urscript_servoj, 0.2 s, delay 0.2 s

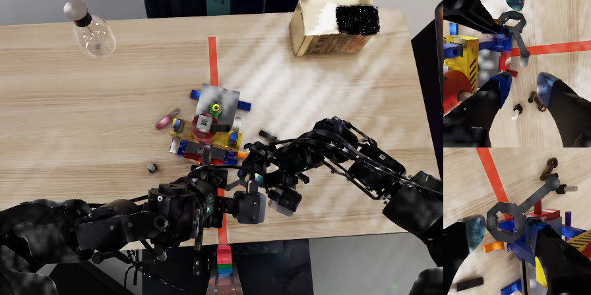R joints 44 45 -73 81 -57 26 55, 228 -63 117, -17 64 -75, 34 75 57, 38. L joints -47 -33 75 123 -40 -19 81, 202 -2 182, 21 -31 -93, -95 14 -26, 26. Camera 154 1 750, 22 -2 -98, -5 -100 1
servoj([0.7739, 0.7920, -1.2773, 1.4206, -0.9986, 0.4551, 0.9580]) # right
rq_move(152) # right
servoj([-0.8165, -0.5693, 1.3004, 2.1488, -0.7014, -0.3239, 1.4054]) # left
rq_move(184) # left

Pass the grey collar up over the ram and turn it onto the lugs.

servoj([0.7103, 0.8426, -1.2173, 1.4555, -1.1044, 0.3455, 0.9898]) # right
rq_move(255) # right
servoj([-0.7554, -0.6445, 1.3010, 2.1749, -0.6393, -0.3668, 1.2530]) # left
